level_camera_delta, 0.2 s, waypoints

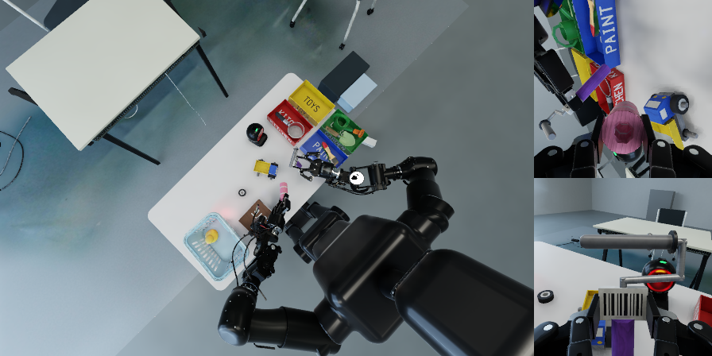R 135 842 155, -93 18 31, 29 -8 95, 46. L 77 850 -10, 32 56 76, -48 79 -38, 37. Camera 1047, 0 100 10, 100 0 0

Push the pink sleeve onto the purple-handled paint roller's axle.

R500500500500500500454 L495490505515508507463
